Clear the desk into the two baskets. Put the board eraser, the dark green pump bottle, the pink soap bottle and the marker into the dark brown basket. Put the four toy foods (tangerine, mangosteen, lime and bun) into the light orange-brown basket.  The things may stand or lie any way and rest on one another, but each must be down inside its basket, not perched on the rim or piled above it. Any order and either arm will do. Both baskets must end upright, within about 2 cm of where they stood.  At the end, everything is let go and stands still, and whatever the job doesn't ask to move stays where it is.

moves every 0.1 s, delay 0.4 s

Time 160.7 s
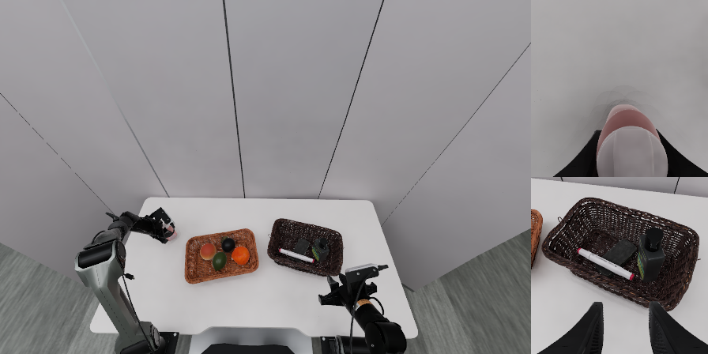C548 R556684309483565574598501521032 L394737375531590531571500429030

hold
L503486499
L506472498501502500490
L518456496501504501490
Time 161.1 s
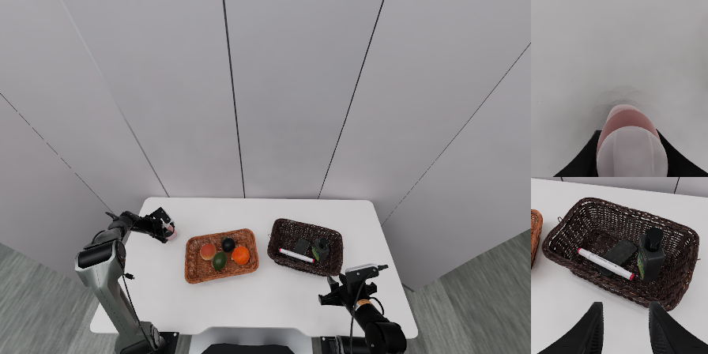C548 R556684309483565574598501521032 L394737375531590531571500429030

L528445494501505501490
L541445492500505502490
L549448491499504502490
L549459491498502502490
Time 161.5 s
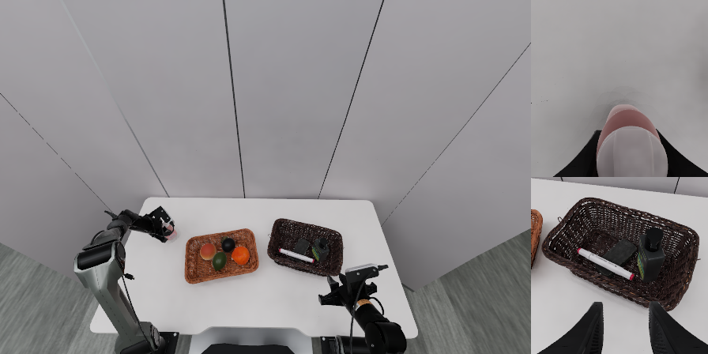C548 R556684309483565574598501521032 L395733375531590530570500429030

L544467492
L539474494498498501490
L537477495499498502490
L537478496
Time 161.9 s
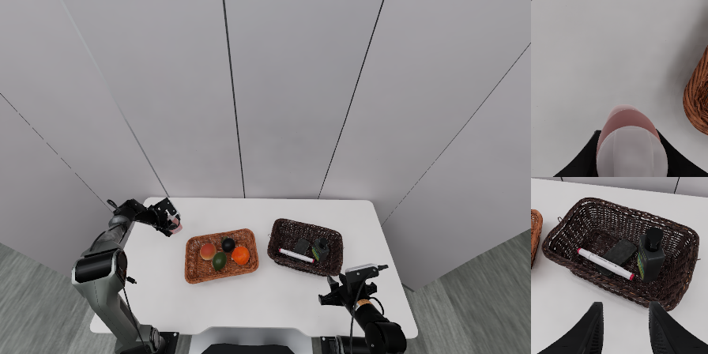C548 R556684309483565574598501521032 L408715373531591528566501424030

L538478496500498502490
L538479496
L538480497
L538482497501498501490
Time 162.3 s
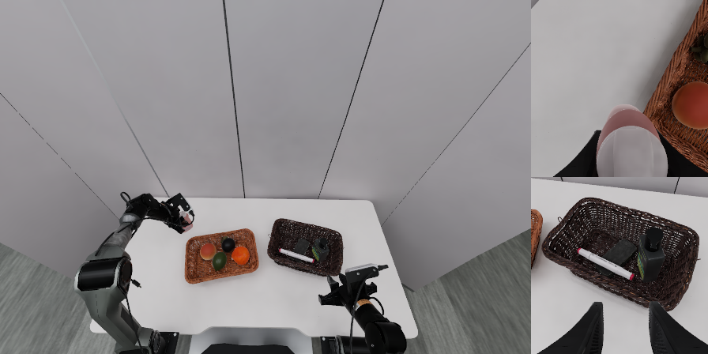C548 R556684309483565574598501521032 L422707370529592526565500424030

L539482498
L540483497501497501490
L540484498501497500490
L540485498501497500490
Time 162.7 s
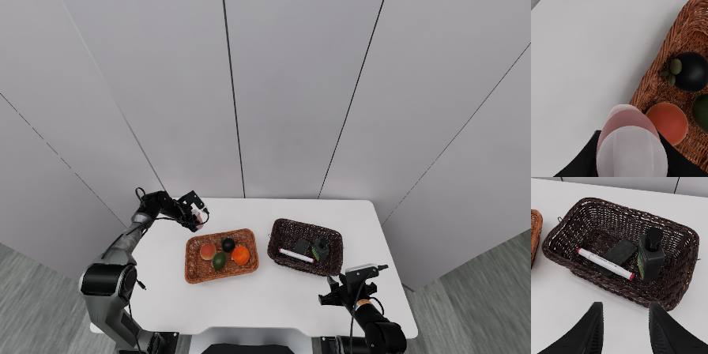C548 R556684309483565574598501521032 L435701368527593524566500425030

L540486498501497500490
L541489499501497500490
L542492499501496500490
L542495500501496500490
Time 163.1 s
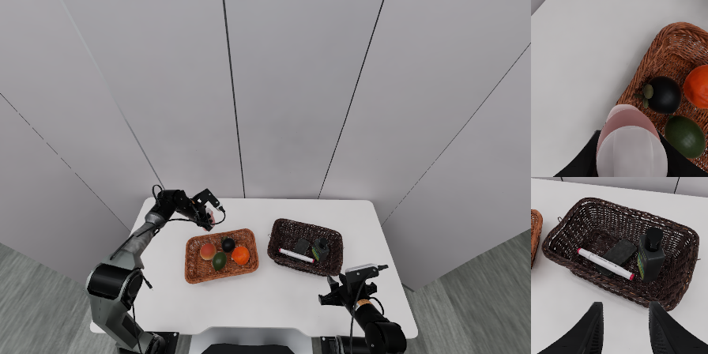C548 R556684309483565574598501521032 L449696367526593525567501426030

L542496500501495500490
L542497501501495499490
L542497501501495499490
L542498501501494498490
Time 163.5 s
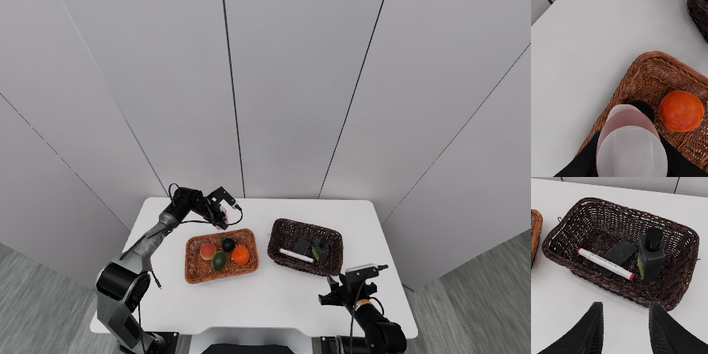C548 R556684309483565574598501521032 L463692366525593527569502428030

L543499501502494498490
L543501502502493498490
L543501502502493498490
L543503502502492498490
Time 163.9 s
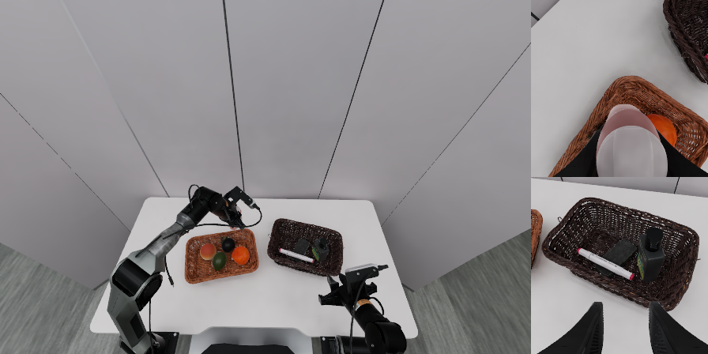C548 R556684309483565574598501521032 L477690365524593528572502431030

L543504502503492497490
L543506503503492496490
L543508504503492496490
L542511505503493496490
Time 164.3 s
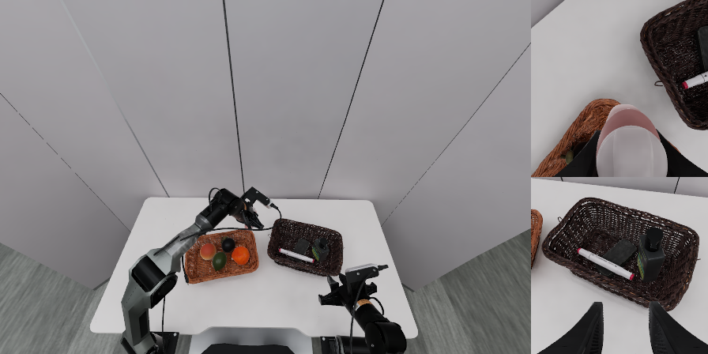C548 R556684309483565574598501521032 L491690364524592531577502436030

L542513504503494496490
L541517505503496496490
L540519505503497496490
L537523506503499497490
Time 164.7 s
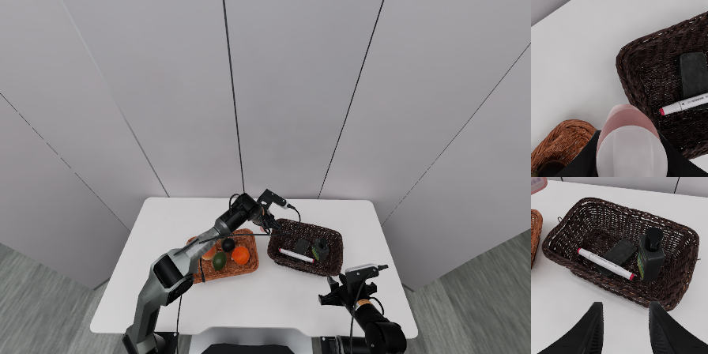C548 R556684309483565574598501521032 L506692364524591535582500443030

L534526506503500497490
L530530507503501498490
L527533508503502498490
L523536509502502499490
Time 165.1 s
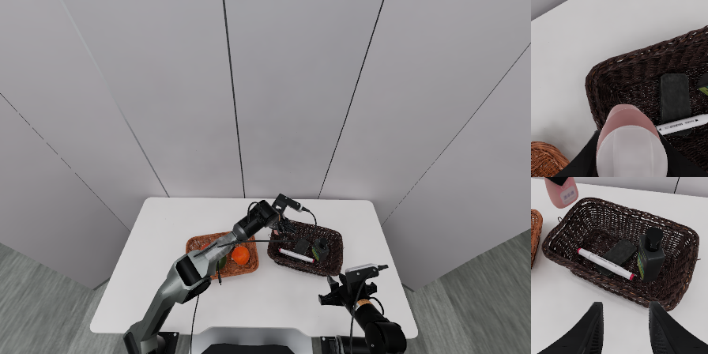C548 R556684309483565574598501521032 L519699364525589537585498447030

L519537509
L513536509502501500490
L510532508502501500490
L507524506
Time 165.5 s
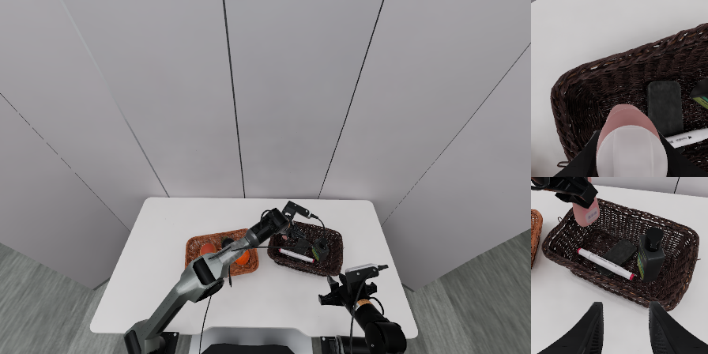C548 R556684309483565574598501521032 L527710364525589537584498446030

L505521505501500500490
L504518504
L504516504
L504513504
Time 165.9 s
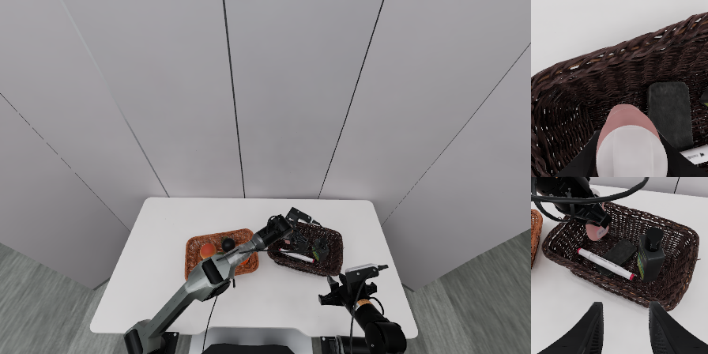C548 R556684309483565574598501521032 L530722365524590536584499445030

L504511504
L504510503
L504509503
L504509503502501499490
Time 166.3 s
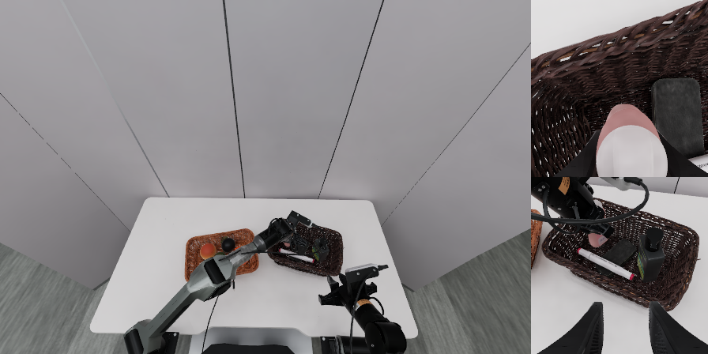C548 R556684309483565574598501521032 L530728365523591535584500446030

L503509503
L503507503
L503505503
L503502503
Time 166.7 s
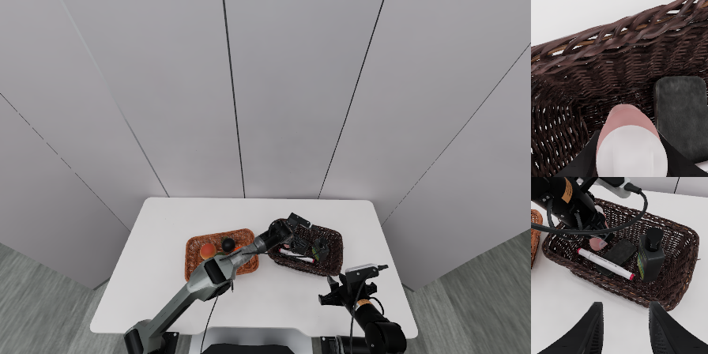C548 R556684309483565574598501521032 L530732365523591535584500446030

L503501503
L503501503
L503499503
L502499502
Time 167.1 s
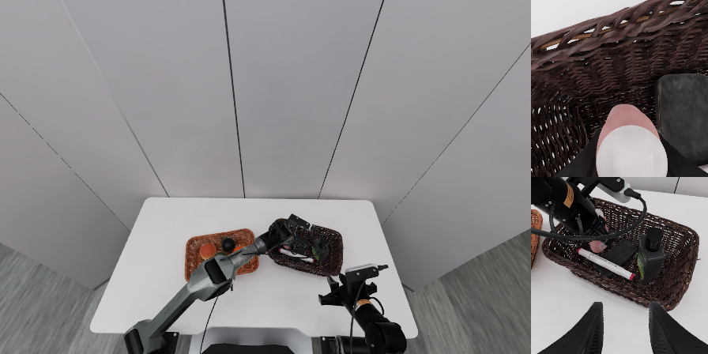C548 R556684309483565574598501521032 L530733365523591535584500446030

hold
hold
hold
hold
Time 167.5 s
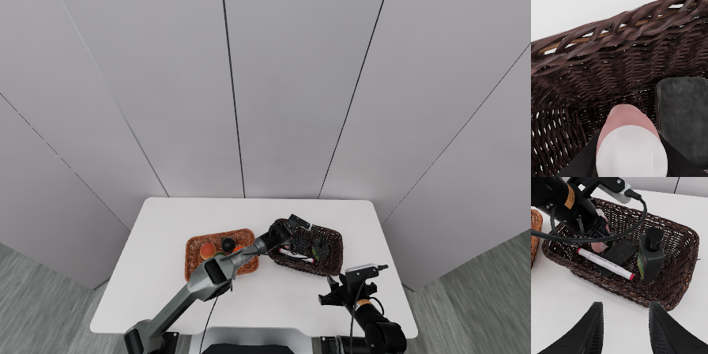C548 R556684309483565574598501521032 L531734366524590536584500446030

L500500500500501501533
L500499500500500501533
L500498500500500500527
L498498499499500501508
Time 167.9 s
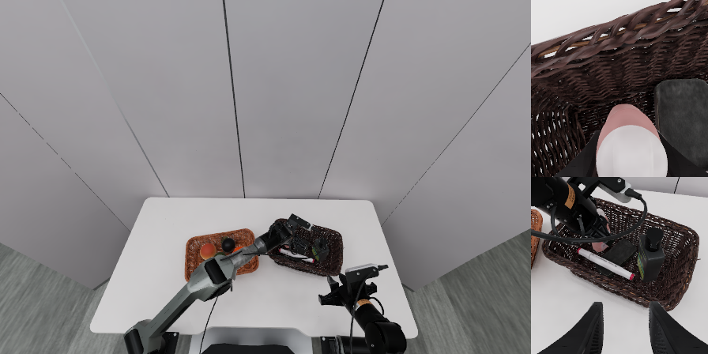C548 R556684309483565574598501521032 L531734366524590537584500445030

L496491496
L495482495
L493467492
L493453490500500499500
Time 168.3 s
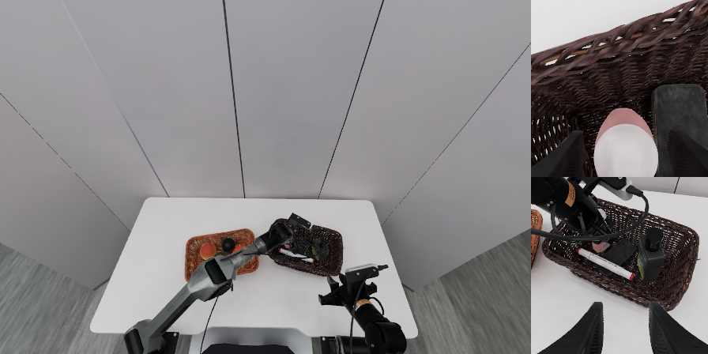C548 R556684309483565574598501521032 L532732366525589538584500445061

L493448489
L492450488501501497500
L489460487
L488467487500501499500
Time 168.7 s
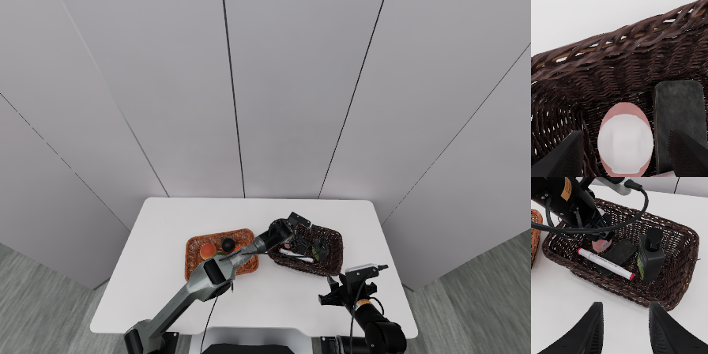C548 R556684309483565574598501521032 L531728365524590537584500446062

L489473488
L489476487
L490479488499501500500
L490482488
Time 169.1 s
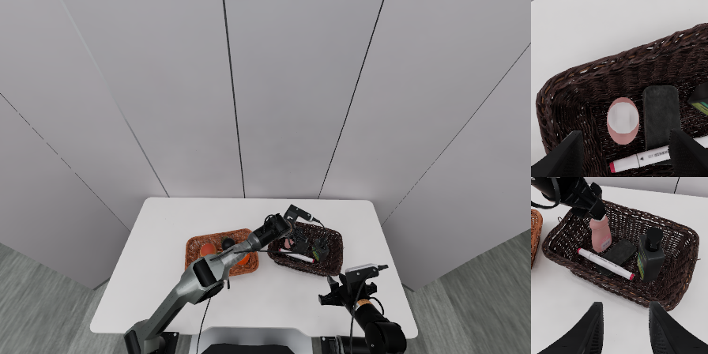C548 R556684309483565574598501521032 L529711363527587540584499446062

L493489491
L496495494
L497500495
L497501495
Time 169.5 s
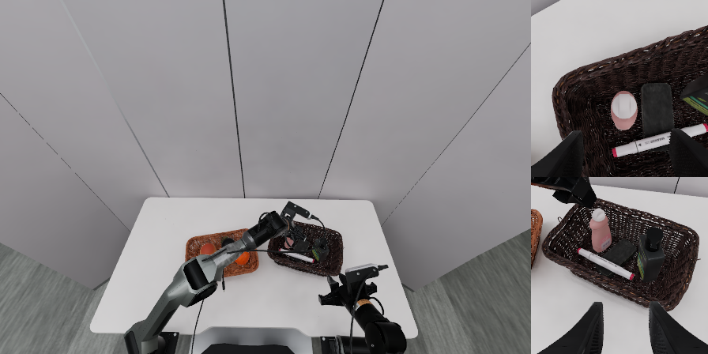C548 R556684309483565574598501521032 L527702361529587541584498446062

L497501496
L498501496
L498500496
L498500497
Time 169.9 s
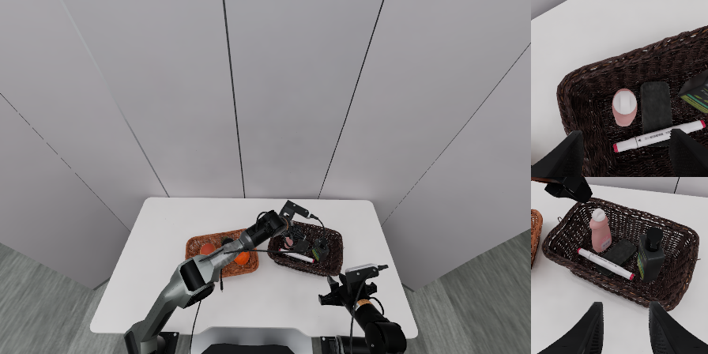C548 R556684309483565574598501521032 L526700360529586541584498445062

L499499498
hold
hold
hold
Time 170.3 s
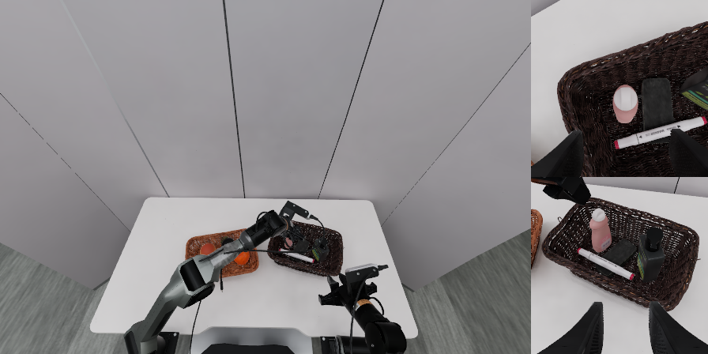C548 R556684309483565574598501521032 L525701360528587540584498445062

hold
hold
hold
hold
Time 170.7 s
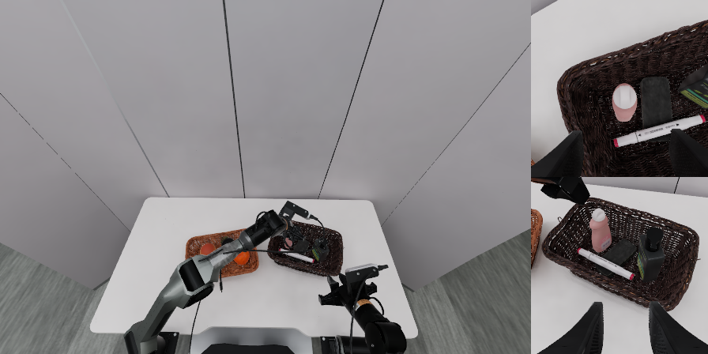C548 R556684309483565574598501521032 L525700359528587540583498445062

hold
hold
hold
hold
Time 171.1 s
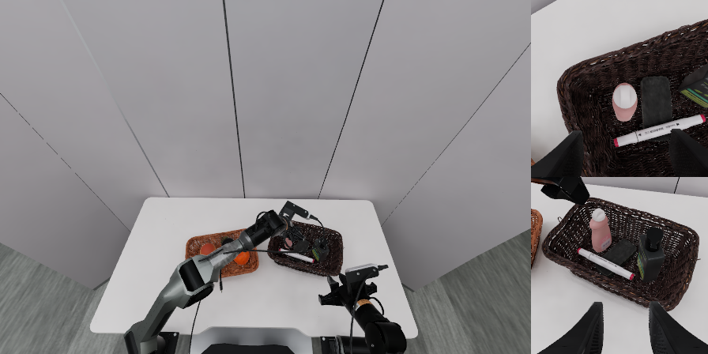C548 R556684309483565574598501521032 L525700359528587540583498445062

hold
hold
hold
hold
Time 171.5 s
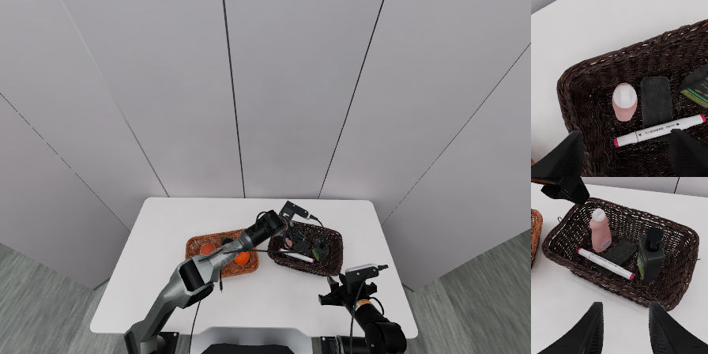C548 R556684309483565574598501521032 L525700359528587540583498445062

done
